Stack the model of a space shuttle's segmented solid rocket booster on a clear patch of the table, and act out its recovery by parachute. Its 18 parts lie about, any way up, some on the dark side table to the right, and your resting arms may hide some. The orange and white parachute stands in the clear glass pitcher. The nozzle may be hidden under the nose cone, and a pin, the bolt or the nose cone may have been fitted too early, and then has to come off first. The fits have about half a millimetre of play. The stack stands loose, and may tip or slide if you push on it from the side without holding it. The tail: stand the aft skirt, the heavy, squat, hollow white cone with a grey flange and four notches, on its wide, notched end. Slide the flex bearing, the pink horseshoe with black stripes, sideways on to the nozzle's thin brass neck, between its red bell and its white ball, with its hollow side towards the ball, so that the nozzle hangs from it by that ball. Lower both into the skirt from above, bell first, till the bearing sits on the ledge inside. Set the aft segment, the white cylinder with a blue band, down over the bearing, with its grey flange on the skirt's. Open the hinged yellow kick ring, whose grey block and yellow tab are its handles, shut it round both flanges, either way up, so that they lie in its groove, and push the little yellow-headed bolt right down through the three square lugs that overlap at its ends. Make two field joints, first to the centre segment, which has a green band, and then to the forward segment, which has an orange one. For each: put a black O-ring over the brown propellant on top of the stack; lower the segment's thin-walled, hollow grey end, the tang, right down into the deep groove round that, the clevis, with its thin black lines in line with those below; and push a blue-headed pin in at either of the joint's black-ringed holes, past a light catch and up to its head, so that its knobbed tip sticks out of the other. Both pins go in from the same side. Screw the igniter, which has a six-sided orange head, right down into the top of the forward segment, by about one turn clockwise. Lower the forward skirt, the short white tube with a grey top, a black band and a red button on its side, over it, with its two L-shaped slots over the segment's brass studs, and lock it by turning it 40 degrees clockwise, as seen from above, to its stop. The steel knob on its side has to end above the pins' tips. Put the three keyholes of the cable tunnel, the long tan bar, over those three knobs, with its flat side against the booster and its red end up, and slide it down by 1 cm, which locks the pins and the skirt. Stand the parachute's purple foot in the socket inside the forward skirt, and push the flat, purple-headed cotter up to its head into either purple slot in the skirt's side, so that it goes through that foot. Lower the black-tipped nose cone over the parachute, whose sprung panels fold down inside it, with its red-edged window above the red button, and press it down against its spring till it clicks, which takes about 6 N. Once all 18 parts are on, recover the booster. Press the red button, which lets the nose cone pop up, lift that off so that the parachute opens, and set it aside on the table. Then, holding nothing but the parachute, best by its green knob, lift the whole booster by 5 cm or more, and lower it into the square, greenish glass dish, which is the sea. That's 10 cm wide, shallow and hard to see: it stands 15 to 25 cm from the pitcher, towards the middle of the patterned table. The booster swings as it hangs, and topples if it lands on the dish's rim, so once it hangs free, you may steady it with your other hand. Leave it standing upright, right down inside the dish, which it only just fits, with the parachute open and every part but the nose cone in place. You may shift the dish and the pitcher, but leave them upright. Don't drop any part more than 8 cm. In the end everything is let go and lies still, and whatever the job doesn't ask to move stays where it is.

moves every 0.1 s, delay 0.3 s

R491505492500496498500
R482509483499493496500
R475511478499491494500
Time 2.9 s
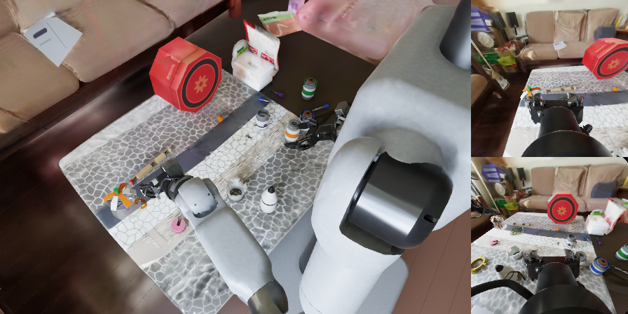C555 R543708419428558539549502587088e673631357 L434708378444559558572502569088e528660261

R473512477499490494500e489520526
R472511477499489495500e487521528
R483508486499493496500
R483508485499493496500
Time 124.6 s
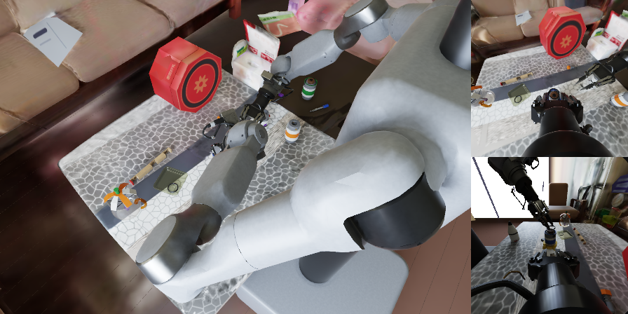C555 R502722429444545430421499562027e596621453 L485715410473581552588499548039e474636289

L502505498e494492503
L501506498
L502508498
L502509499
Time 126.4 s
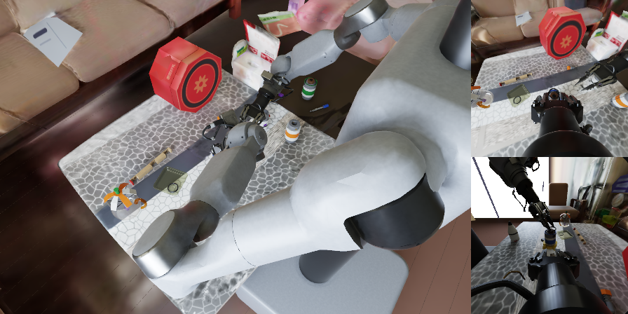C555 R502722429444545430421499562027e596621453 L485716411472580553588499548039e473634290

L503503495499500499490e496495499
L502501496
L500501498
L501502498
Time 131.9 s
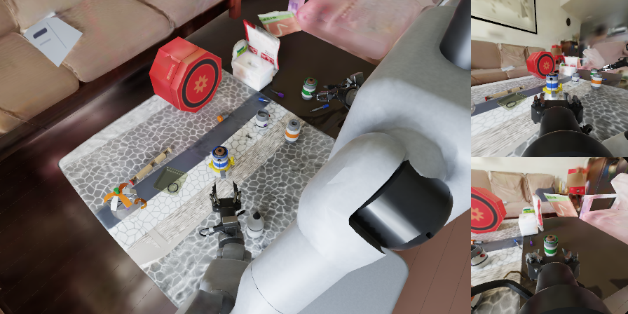C555 R586731504454548575585500552080e649607446 L489730387489522597599500511057e488640260

hold
hold
L498500501
L498500501
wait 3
R497503506496500497500
R494505512492501495500
R489500521492501496500
R489501520492501496500
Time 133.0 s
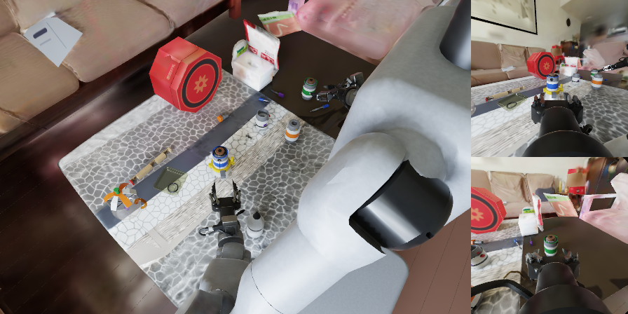C555 R587733503456552573585500552080e649607446 L489729387489521597599500511057e488640260

R492501517495501497500
R494501515
R496505511
R496506509
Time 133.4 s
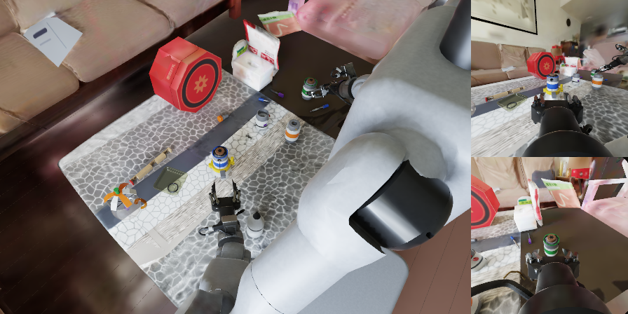C555 R583734509460563567586500551080e648605448 L489729387489521597599500512057e488640260

R498502507
R498501506
R497502507
R496503507
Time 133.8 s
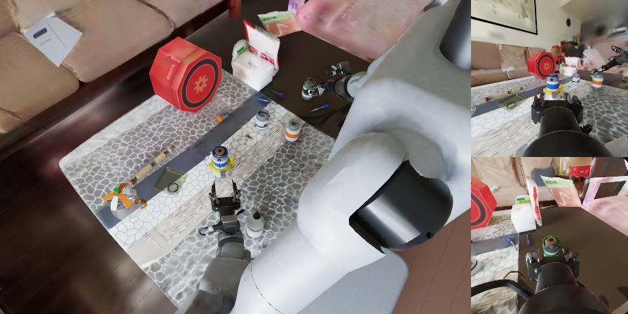C555 R581736512461563567586500551080e646606448 L489729387489521597599500512057e488640260

R497503508e500507497
R498503507e501506497
R501501504500500499460
R501500502500500499460
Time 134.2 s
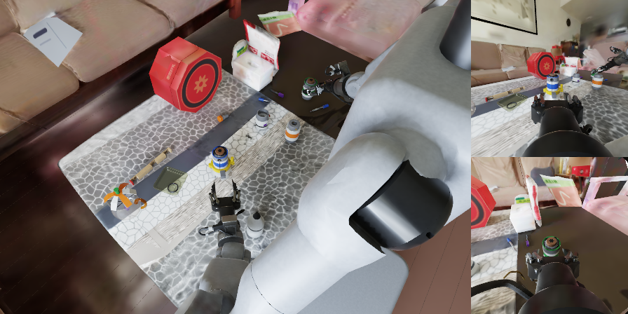C555 R580738514460563567586500551080e646608448 L489729387489521597599500512057e488640260

R500498502501500500460
R499498502501500500460
R499498502500500500460
R499499501500500500460
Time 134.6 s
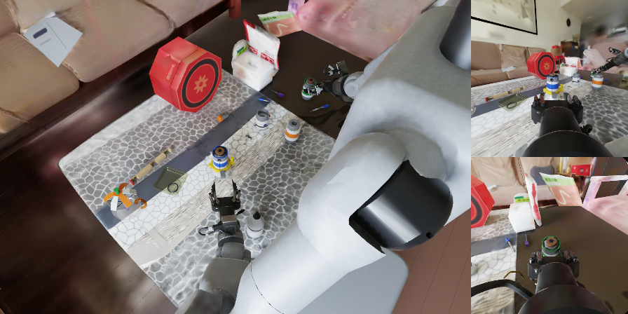C555 R580739515461563567586500550056e646609447 L489729387489521597599500512057e488640260

R499498502
R499498502
R499498502
R499498502
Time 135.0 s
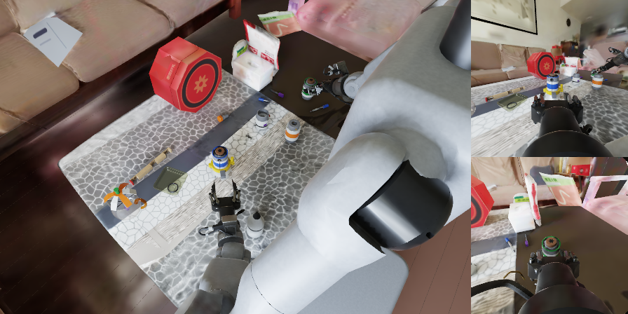C555 R580739515461563567587500550056e646609447 L489729387489521597599500512057e488640260

R499498502
R499498501
hold
hold
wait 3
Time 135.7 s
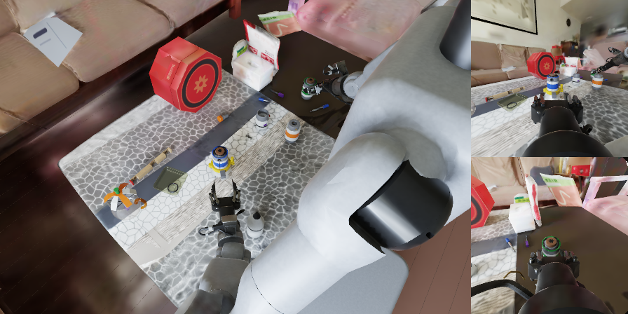C555 R580738515461563567586500550056e647607447 L489729387489521597599500512057e486639261

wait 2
R500486500 L488499500500515500500
R500471500 L476498501500530500500
R485469482501487501490 L467500498499519504500
R468475462502474501490 L482503497499506503500e503503499
R464483448502468499490 L506504497e513509491
R463482447502466499490 L503502498
R462482447502465500490 L501501499
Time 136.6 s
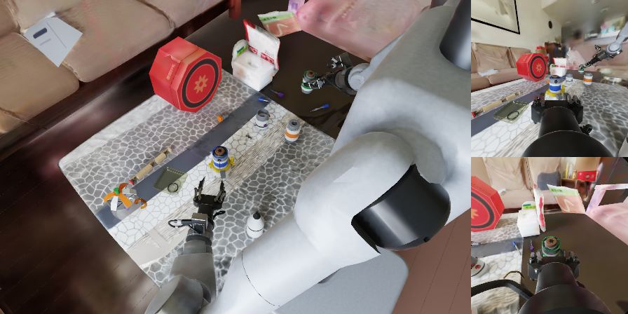C555 R574727508449561560576498565056e650599448 L482728388514521597599501485057e482637265

R463482448503465500490 L502501499
R462482448503465499490 L503502498e511506493
R461481449503465499490 L503502498e513508492
R460479451504465500490 L501501498
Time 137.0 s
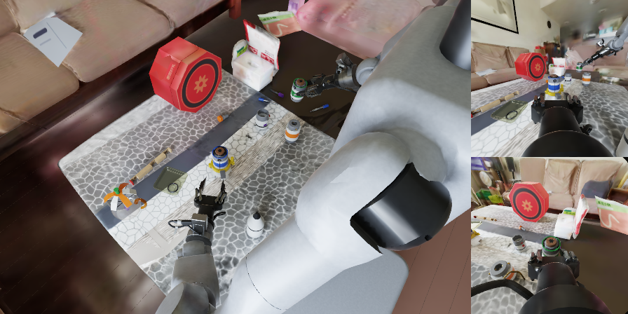C555 R557718483424560525526494596056e652593448 L482728388514521597599500485057e485639263

R460479452504466501490 L501501499
R459479450503466501490 L503502499
R458479449503465500490 L503502498e510506495
R457479451503465500490 L503502498e512507494
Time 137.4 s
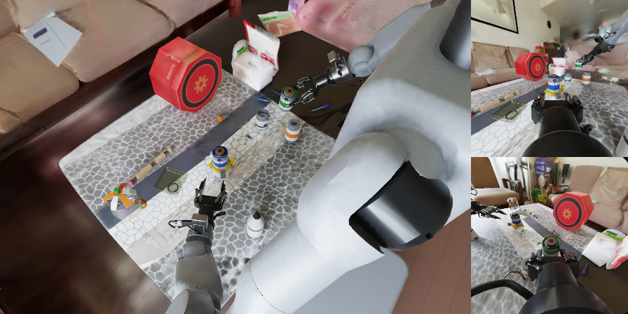C555 R542711461422560486474488596056e649594449 L482728388514521597599500486057e488641261

R457478452503465501490 L501501498
R456481454503470501490 L502501499
R455483455502476500490e456515514 L503501499
R452489456500489499490e460512511 L503501499e509505496
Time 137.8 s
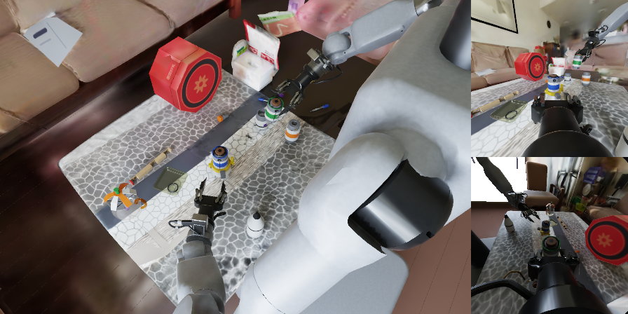C555 R529704441436562454434486573056e641599452 L482729388514521597599500486057e490642260

R450495460498499498490 L503501499e511506495
R450503460495513496490 L502501499
R444506463494525495490 L502501499
R454508464493525495490 L503501499
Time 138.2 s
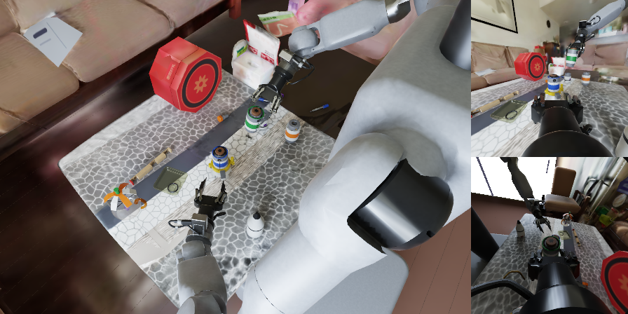C555 R506700423445563446423487563056e626607456 L482729388514521597599500486057e492643260

R460506466493523497490 L503502498
R471505478495518497490 L503502498e510506496
R481504480496511498490 L503502498e512507496
R490501491499505499490 L501501498
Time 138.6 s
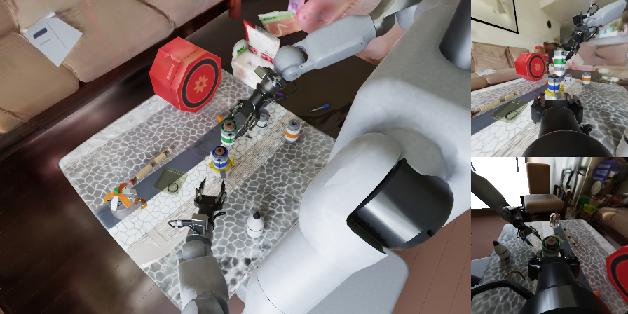C555 R487703412432563463451497587056e619615455 L482729388514521597599500485057e494644259

R498501494 L501501498
L502501499
L503502499
L503501498
